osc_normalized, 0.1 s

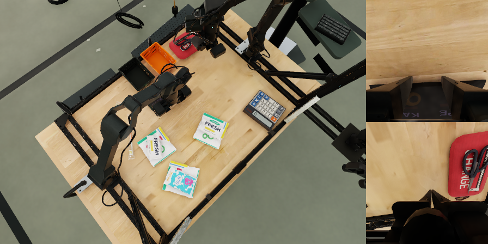R 141 -274 96, -1 -6 -100, 98 -19 0, 0. L 61 29 17, -1 1 -100, 9 100 1, 44. Camera -198 199 888, 18 -17 -97, -67 -74 0

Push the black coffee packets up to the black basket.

[-0.174, 0.016, 0.004, 0.011, -0.007, -0.025, 1.00, 0.111, -0.028, -0.001, -0.004, 0.000, 0.045, -0.09]
